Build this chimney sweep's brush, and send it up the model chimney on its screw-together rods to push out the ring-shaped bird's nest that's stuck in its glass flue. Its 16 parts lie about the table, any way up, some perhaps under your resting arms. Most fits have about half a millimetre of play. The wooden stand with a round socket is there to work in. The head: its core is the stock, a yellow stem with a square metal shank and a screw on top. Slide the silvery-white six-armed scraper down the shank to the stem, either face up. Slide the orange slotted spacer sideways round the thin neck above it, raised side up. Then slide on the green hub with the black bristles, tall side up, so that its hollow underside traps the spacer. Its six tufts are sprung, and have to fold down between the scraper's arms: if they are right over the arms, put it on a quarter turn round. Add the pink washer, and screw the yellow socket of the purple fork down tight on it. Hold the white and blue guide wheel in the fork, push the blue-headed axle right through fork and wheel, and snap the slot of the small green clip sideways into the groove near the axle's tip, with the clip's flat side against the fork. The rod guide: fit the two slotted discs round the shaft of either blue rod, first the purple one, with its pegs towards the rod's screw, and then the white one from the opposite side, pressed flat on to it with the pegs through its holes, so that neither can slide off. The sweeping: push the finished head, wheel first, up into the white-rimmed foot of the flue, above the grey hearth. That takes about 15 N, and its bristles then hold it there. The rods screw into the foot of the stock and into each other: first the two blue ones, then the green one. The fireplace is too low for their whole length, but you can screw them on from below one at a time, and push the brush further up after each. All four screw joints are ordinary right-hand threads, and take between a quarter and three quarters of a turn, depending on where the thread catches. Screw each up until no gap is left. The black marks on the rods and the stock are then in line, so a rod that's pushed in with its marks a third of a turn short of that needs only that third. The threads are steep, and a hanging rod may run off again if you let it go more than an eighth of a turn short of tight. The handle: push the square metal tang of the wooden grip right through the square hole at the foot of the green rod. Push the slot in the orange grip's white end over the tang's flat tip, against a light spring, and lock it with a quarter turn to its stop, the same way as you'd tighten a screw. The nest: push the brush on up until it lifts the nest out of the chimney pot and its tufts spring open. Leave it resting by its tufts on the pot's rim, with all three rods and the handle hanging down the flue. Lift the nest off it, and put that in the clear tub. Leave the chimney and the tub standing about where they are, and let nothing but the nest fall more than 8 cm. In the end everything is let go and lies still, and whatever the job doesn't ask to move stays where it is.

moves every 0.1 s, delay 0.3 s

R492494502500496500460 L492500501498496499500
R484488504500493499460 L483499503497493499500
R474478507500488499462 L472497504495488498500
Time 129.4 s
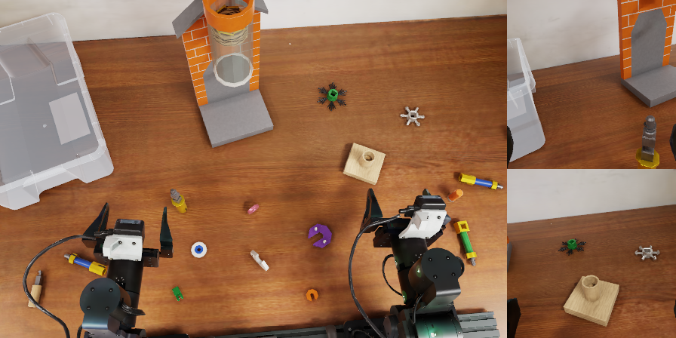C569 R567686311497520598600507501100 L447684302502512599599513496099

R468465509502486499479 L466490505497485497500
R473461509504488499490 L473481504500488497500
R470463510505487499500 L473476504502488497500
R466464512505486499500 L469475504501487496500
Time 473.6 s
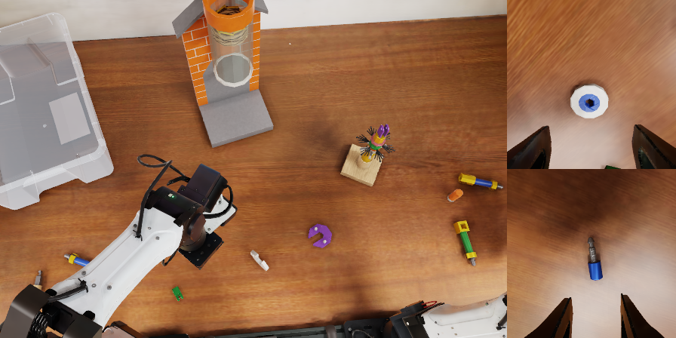C569 R640713284494599509590501544030 L472713290501600501577500437052

R501498504503498499500
R501497504503498499500
R501497503503498499500
R501497504503498499500
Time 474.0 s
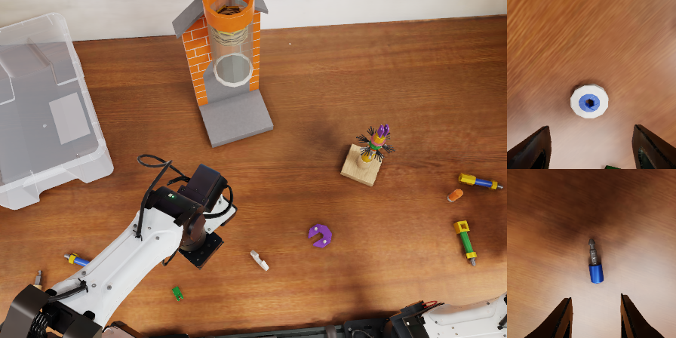C569 R639714284494599509590501544030 L472713290501600501577500437052

R501497504503498499500
R501497503502498499500
R501497504503498499500
R501497504503498499500
R501497504503498499500
R501497503503498499500
R501506504502494499500
R500513503502491499500
R499513502501491500500
R497512502501491501500
R499511503502492500500
R499511503502493500500
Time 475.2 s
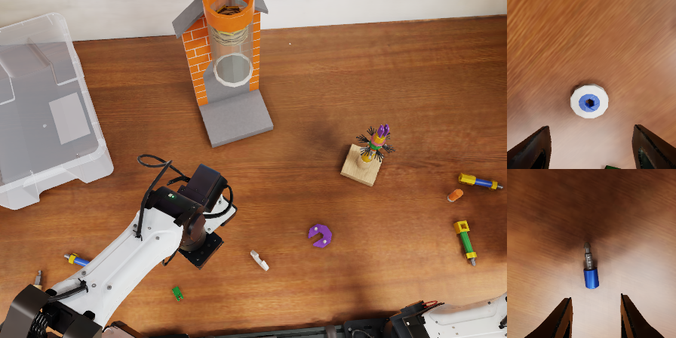C569 R640716284494599510588500548030 L472713290501600501577500437052

R498510502501493500500
R499506502501494500500
R500506503501496500500
R501507503502497500500
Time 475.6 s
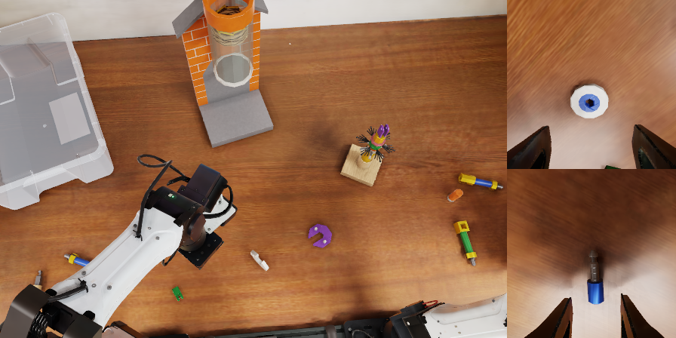C569 R639720284493599510585501553030 L472713290501600501577500437052

R500508502
R499506502
R499503502
R499503502
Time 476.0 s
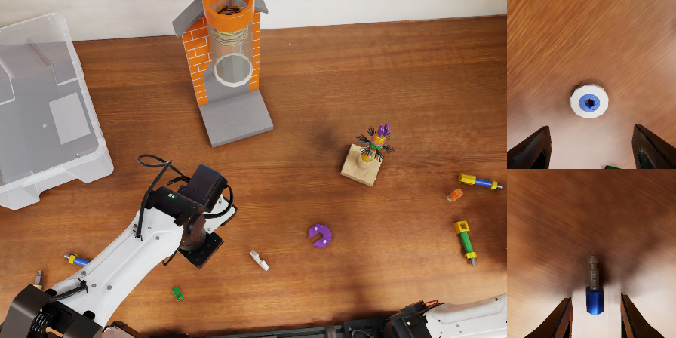C569 R640723284493599510584501555030 L472713290501600501577500437052

R499503502
R499503502
R499502502
R499503502
R499503502
R499503502
R499503502
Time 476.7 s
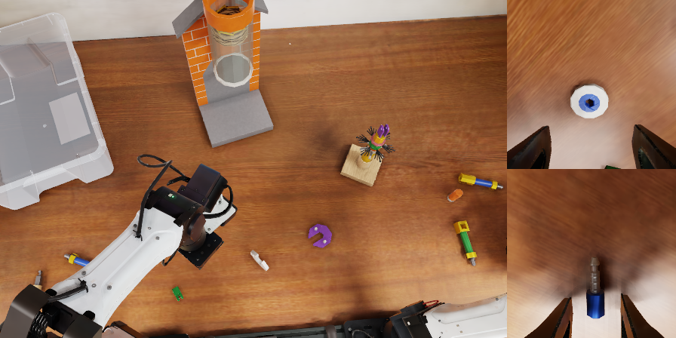C569 R639723284493599510583501555030 L472713290501600501577500437052

R499503502
R499502502
R499503502
R499503502
R499502502501499500476
R499501502501499500476
R500501502501499500491
R499502501
R499502501
R499502501
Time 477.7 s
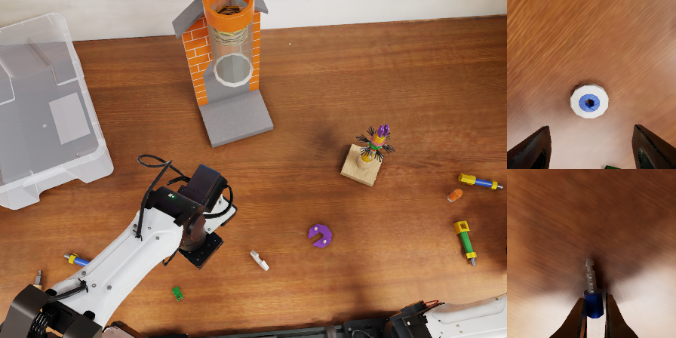C569 R640723284493599510583500555011 L472713290501600501577500437052

R499502501
R499502501
hold
R499502501
hold
R499501501
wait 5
L500508501500501500500
L500515501500502500500
L499515499
L498514498
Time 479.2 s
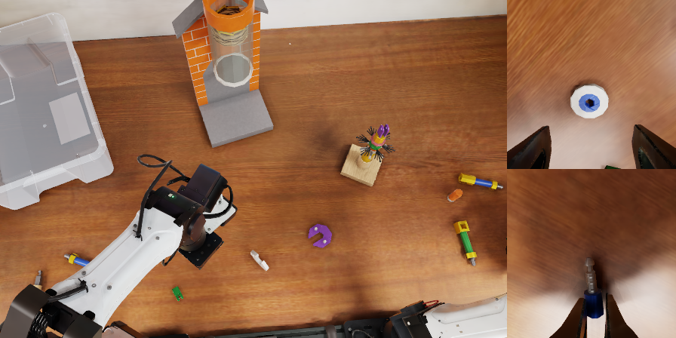C569 R640723284493599510583500556011 L472713291501600501577500437052

L499512500499502500500
L499512499
L499511499
L499508499
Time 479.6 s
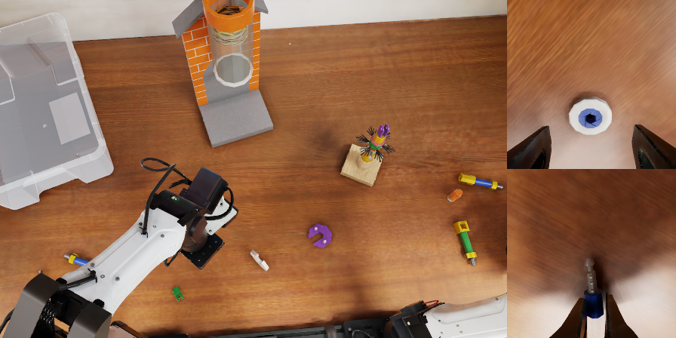C569 R640723284493599510583500556011 L472718291501600501577500436052

L499507499
L500508499
L500509499
L500507498
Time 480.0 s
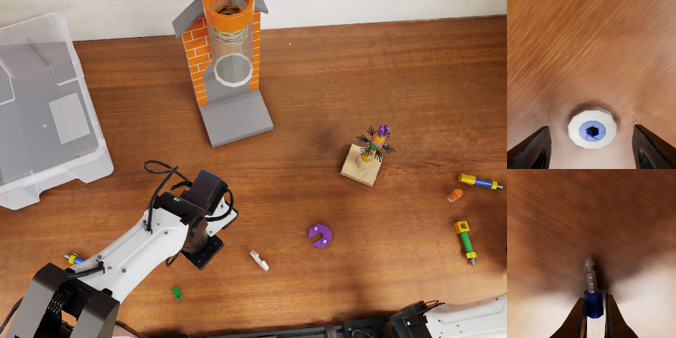C569 R640723284493599510583500556011 L472722291501600501576500435052

L500504498
hold
hold
L500502499
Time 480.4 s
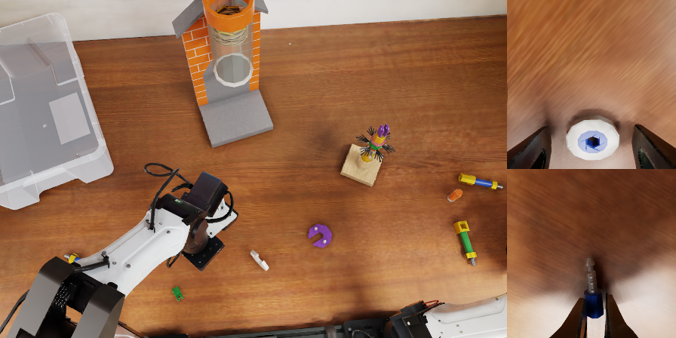C569 R640723284493599510583500556011 L472724291501600500576500435052

hold
L500502499
hold
L500502499
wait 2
L500502499
L500502499
hold
L500501499499501500495
L500500499500501500495
L500500499500501500495
L500500499499501500495
L500500499500501500495
L500500499500501500495
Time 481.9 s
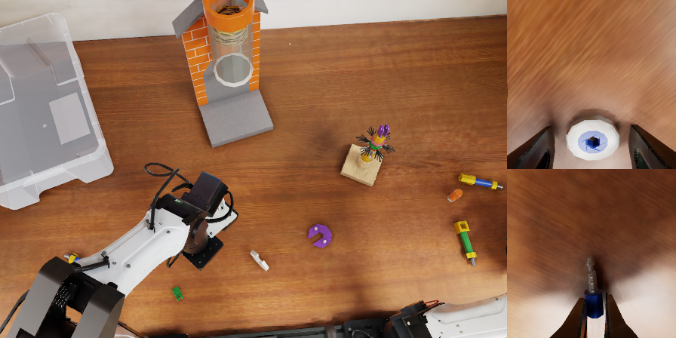C569 R640723284493599510583500556011 L472724291501600500576500435047

L500500499500500500495
L500500499500500500495
L500500499499500500495
L500500499499500500495
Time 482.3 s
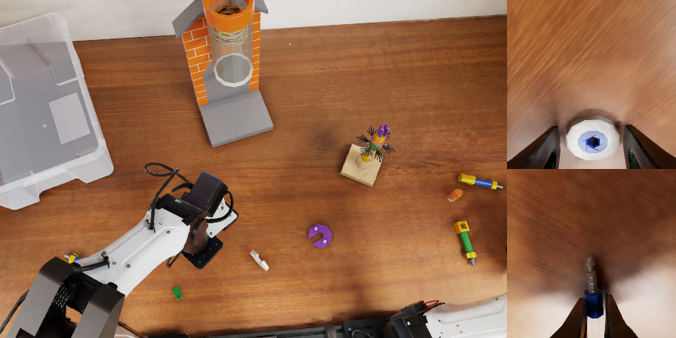C569 R640723284493599511583500556011 L472724291501600500575500434040

L500500499500500500495
L500500499500500500495
L500500499499500500495
L500500499499500500495
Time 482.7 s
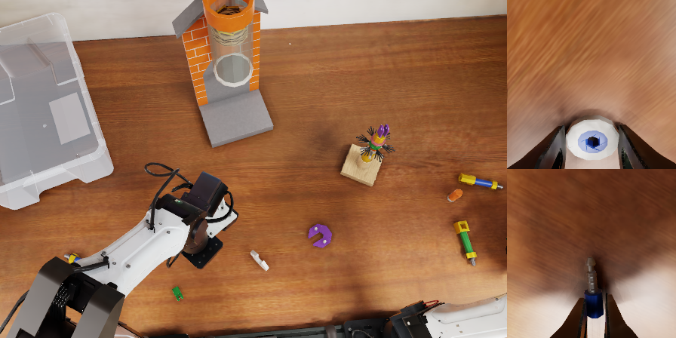C569 R640723284493599511583500556011 L472724291501600500575500434033

L500500499500500500495
L500500499500500500508
hold
R499489502501499500490 L502488501
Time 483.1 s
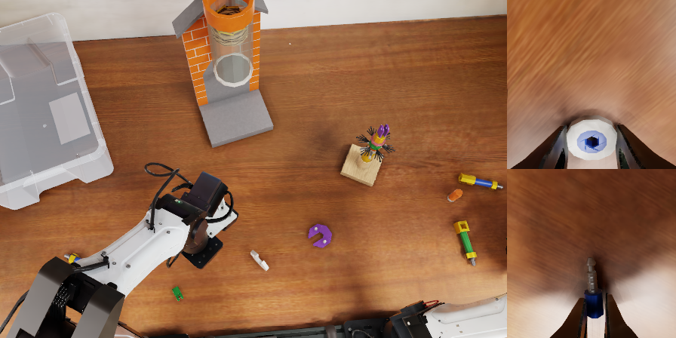C569 R640723284493599511583500556011 L472724291501600500575500434031

R499476503 L503476502500500499500
R500471515505497496490 L515470515505500494500
R506466528510494491490 L530465534512500488500
R511462536513493487490 L536466539513500486500
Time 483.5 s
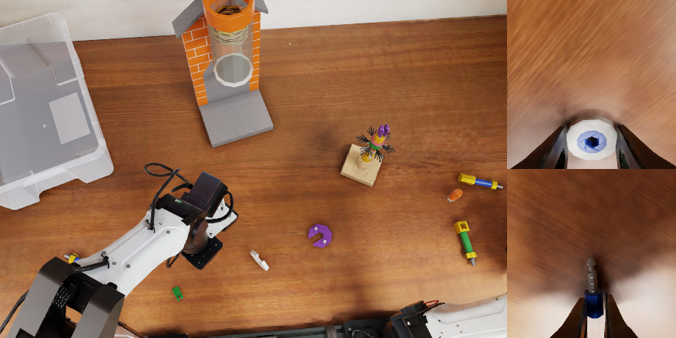C569 R639723284491599510583501556011 L471724289499600498575499434031

R509464540515492486490 L540472538513500484500
R506469540515492487490 L543476537512501483500
R500473538515491489490 L544479534510501483500
R496479526511494493490 L535484523506501487500
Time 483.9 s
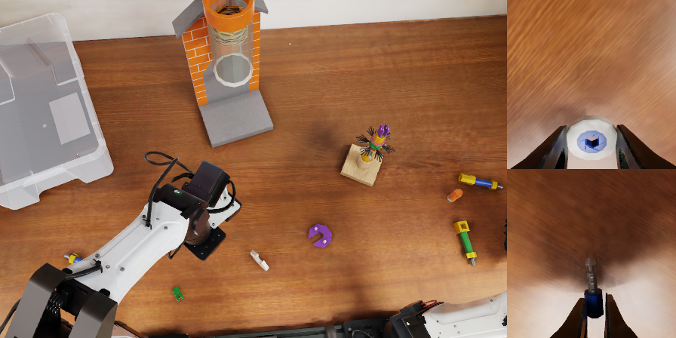C569 R638719289493598516580496560011 L475717296505600505575500434031

R494479525511493493490 L535485522505501487500
R494477529512493492490 L539483525507502486500
R492474534514491491490 L546479531509502483500
R494476526511493493490 L536481522506502487500
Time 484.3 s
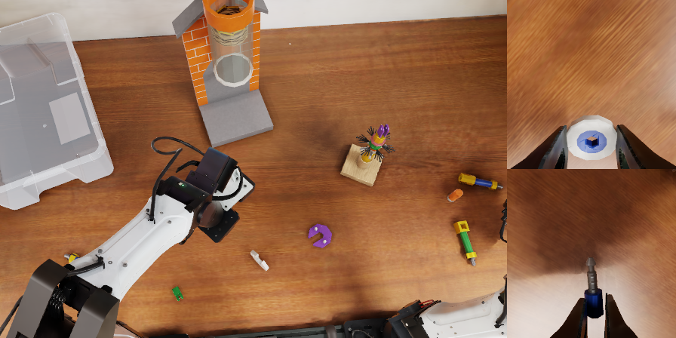C569 R638717299500596528574481564011 L484714305517597515575497434031

R492475525511493494490 L536480520505503487500
R491475528512492493490 L540478524506503485500
R489472533514490491490 L547475529508504483500
R491474524511493493490 L536479519506503486500
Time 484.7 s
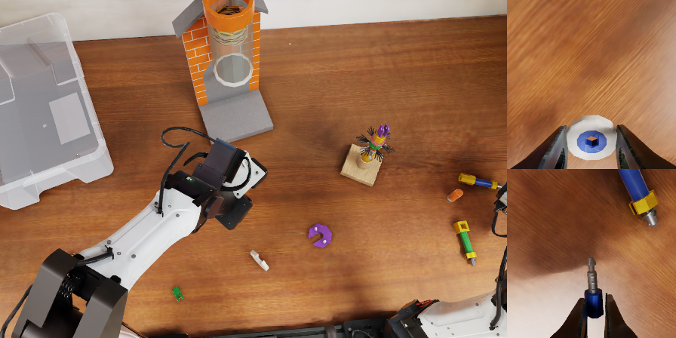C569 R636715307503593537568471567011 L492711313527593523574495433031

R489474523511493494490 L536478517505504486500
R487473526513492493490 L540475519506505485500
R484471530515490493490 L546472523507506483500
R481469530515489493490 L548469522508506482500
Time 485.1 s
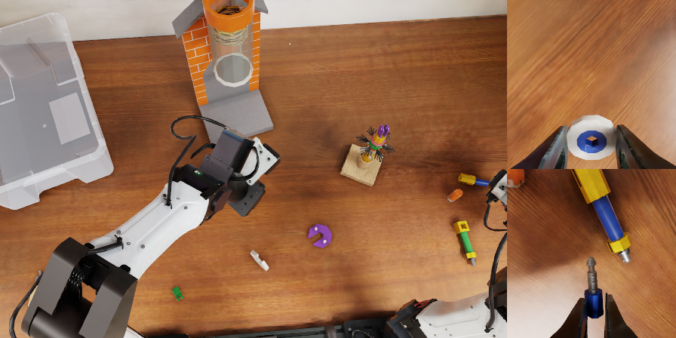C569 R634713314504588547561461569011 L501708320538588530572492431031

R479467529515488493490 L548467520508507482500
R479468528515488494490 L546468518507507483500
R477467527515488494490 L546466517507508483500
R475467526516488494490 L546465516507508482500
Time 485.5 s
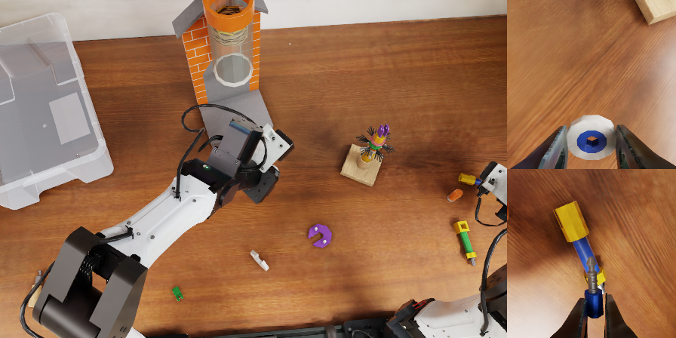C569 R629709322504582558552449569011 L511703328551578536568489427031

R475467524515488494490 L544465513507508483500
R473466523515488495490 L544464511507509483500
R471465522515487495490 L545462510508510483500
R472467520514488495490 L541464508507510484500
